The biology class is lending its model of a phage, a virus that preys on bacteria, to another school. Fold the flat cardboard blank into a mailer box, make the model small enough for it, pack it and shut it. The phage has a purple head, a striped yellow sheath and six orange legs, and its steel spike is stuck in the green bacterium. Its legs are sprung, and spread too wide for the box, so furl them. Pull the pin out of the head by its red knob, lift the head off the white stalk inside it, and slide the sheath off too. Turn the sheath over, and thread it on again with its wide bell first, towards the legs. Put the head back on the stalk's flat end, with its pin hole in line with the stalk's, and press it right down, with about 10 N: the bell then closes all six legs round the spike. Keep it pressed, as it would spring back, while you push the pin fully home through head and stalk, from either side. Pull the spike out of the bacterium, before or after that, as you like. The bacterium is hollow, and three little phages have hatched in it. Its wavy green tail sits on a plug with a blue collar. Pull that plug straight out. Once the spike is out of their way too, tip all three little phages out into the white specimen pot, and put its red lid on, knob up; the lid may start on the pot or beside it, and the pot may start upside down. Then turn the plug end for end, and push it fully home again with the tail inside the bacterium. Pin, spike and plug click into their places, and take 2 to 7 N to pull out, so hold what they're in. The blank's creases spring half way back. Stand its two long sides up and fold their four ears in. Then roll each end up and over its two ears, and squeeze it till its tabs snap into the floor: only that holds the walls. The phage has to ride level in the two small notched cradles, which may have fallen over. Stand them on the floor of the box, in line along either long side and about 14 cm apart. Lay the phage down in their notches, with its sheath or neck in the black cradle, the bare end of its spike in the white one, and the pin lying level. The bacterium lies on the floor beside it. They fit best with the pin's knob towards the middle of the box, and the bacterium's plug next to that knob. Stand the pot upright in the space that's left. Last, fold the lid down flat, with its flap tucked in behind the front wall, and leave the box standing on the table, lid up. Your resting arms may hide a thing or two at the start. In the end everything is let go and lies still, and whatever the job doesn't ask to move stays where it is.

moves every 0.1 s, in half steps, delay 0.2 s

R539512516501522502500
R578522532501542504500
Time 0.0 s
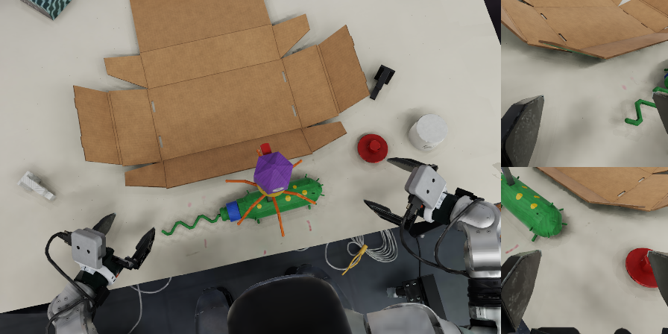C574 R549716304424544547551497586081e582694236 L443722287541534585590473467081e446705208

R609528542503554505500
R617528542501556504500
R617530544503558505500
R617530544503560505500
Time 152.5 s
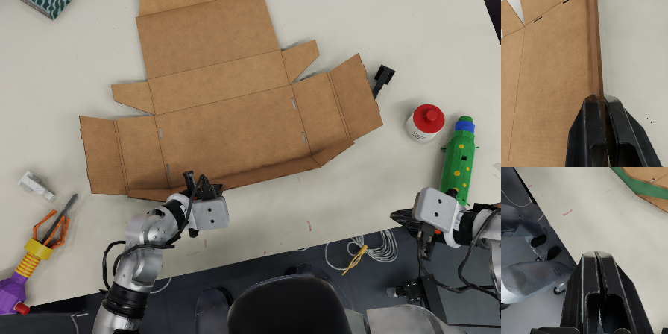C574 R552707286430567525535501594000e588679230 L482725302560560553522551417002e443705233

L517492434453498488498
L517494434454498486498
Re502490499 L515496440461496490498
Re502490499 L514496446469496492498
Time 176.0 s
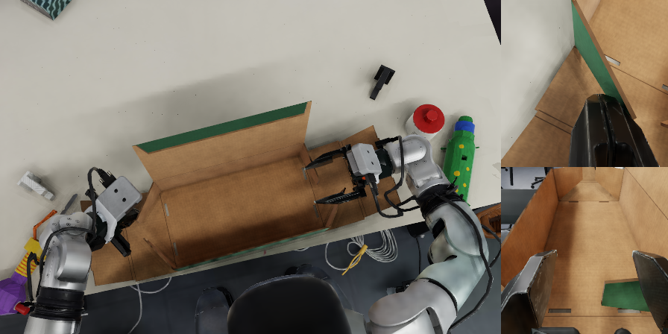C574 R520718302406523473473501596058e571690272 L446726291541583537570497428000e429683230

L550480515514504493500
L528486511509502496500
L519488515509502496500
L515490520510502494500
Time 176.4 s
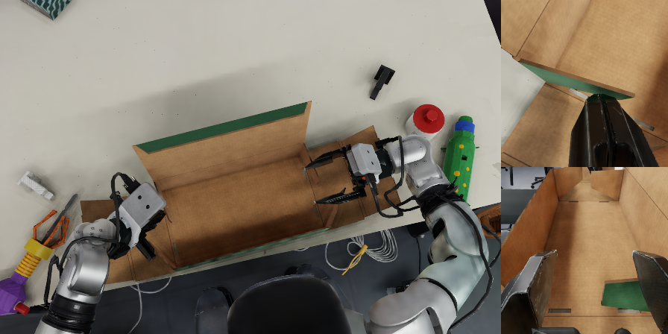C574 R520718302406523473473501596058e571690272 L457724291547578541568498426000e430686228

L517490523512502495500
L511490523511502497500
L507490520509500498500
L507490520509500498500
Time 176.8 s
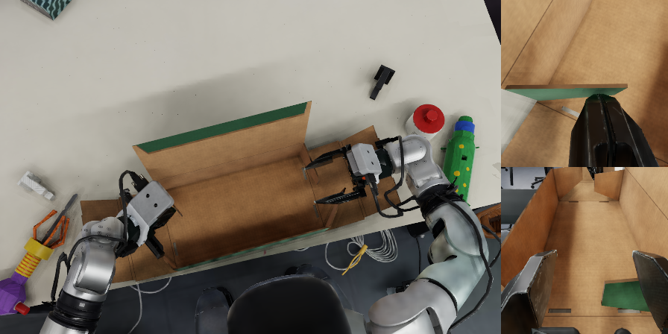C574 R520718302406523473473501596058e571690272 L461724293551575542566497425000e431688229

L505490520509500498500
L505490520509502498500
L499490518508500500500
L497490514508500502500
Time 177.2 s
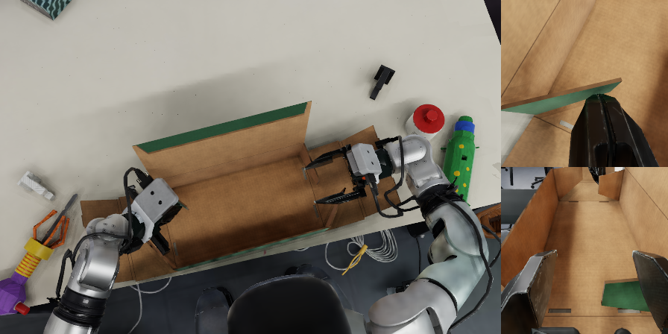C574 R520718302406523473473501596058e571690272 L463724294553573543566497425000e432689231

L495490511506500501500
L495490511506500501500
L493490511506498501500
L493490511505498503500
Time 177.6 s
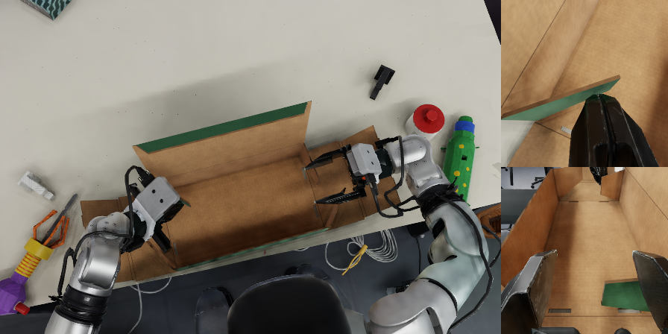C574 R520718302406523473473501596058e571690272 L464724295554572544565497424000e432690231

L494490509
L497492505
L498496501
hold
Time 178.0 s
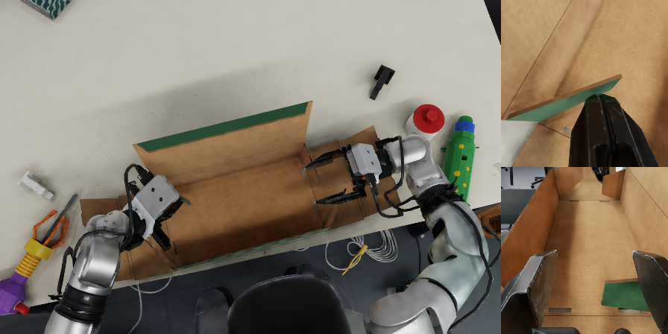C574 R520718302406523473473501596058e571690272 L463723296554571545565499424000e432690231

hold
hold
hold
L486460488497498503500
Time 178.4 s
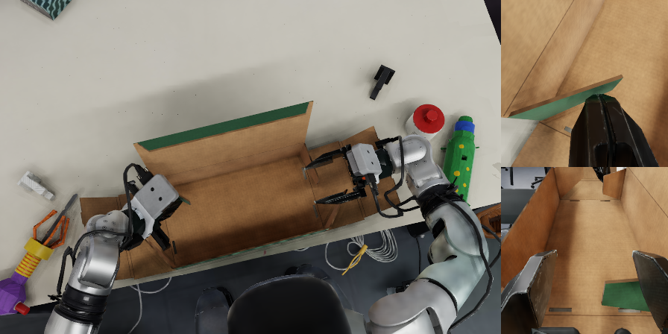C574 R520718302406523473473501596058e571690272 L463723296553571546566499425000e432689231

L475422475492496508500
L474428479495474511540
L481462487501450511540
L482492489505432505540
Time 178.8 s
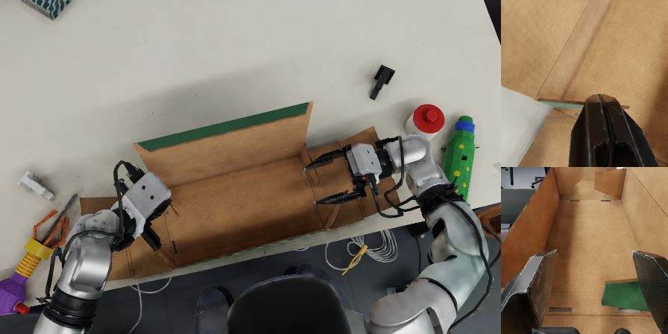C574 R520718301406523473473501596058e571690272 L459715295547574548568503427005e431686231

L479502486506426501540
L474510479503426497528
L477512469500428492513
L488514468502428482500
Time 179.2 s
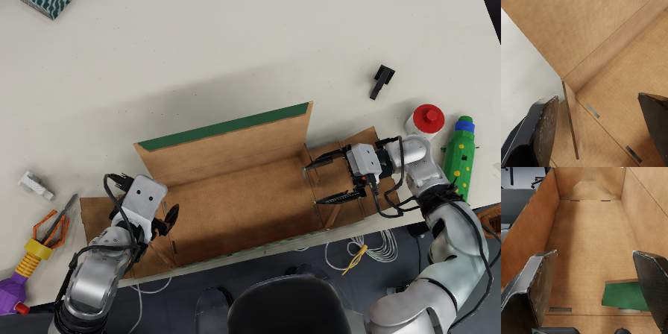C574 R520718301406523473473501596058e571690272 L455711295521572566591510461064e433692232

L495512470508426477500
L502514476511432480500
L502516478513434483500
L499534487506458491500
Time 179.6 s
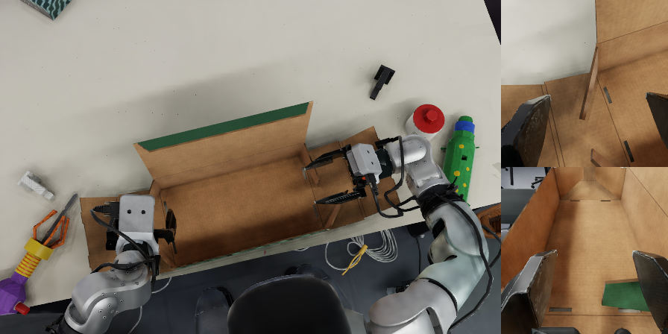C574 R520718301406523473473501596058e571690272 L450713290492568573600507504071e431690223

L498548493501482496500
L494546500e511518488
L496540501
L500528500
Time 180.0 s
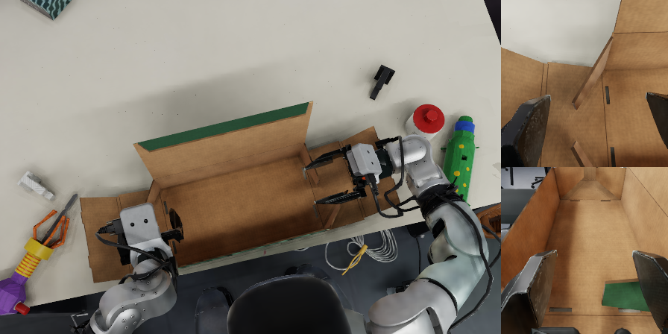C574 R520718301406523473473501596058e571690272 L450717288479565573596501527071e434695221

L501520496
L503514495
L503512495
L503512495
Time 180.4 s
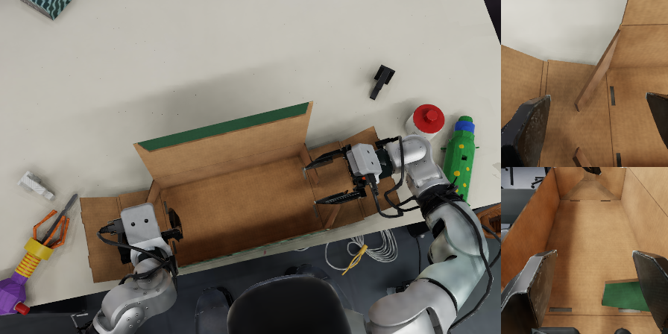C574 R520718301406523473473501596058e571690272 L449720289478565573596502527071e435696220

L503512495
L503510495
L501506496
hold
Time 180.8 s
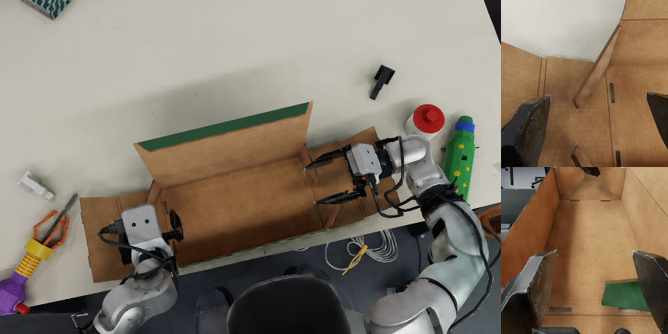C574 R520718301406523473473501596058e571690272 L450721288479566573596501527071e435696220

hold
hold
hold
L500510506
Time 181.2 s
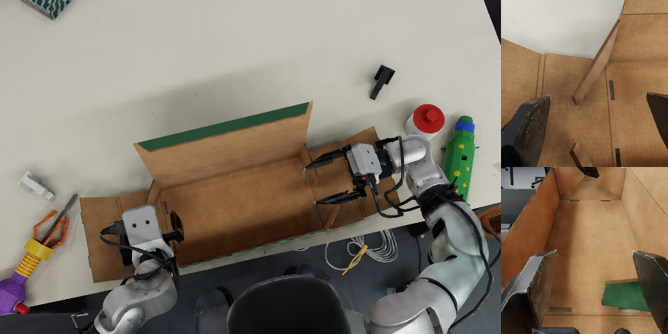C574 R520718301406523473473501596058e571690272 L450721288479566572596501527071e435696219

L501518511
L501520511
L504510507500502502460
L511502507500502502460
L515498506500502500460
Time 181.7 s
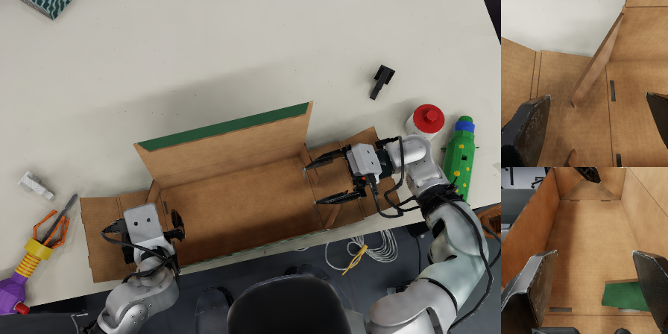C574 R520718301406523473473501596058e571690272 L450724289479566572596501527065e436698220

L516500504500502500468
L518500502500502500480
L520498503500502500494
L517496504
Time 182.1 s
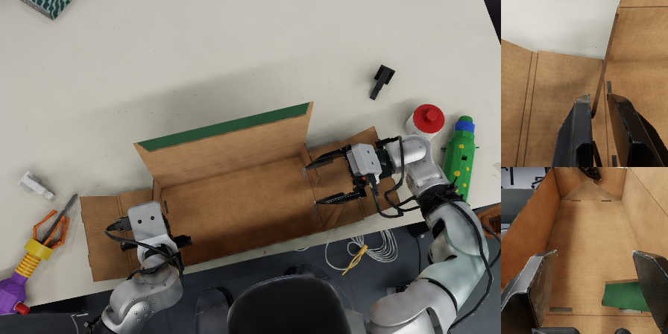C574 R520718301406523473473501596058e571690272 L451724290478566572596501528009e437699222

L517496504
L516498502500504498495
L512498501500504498495
L504498501
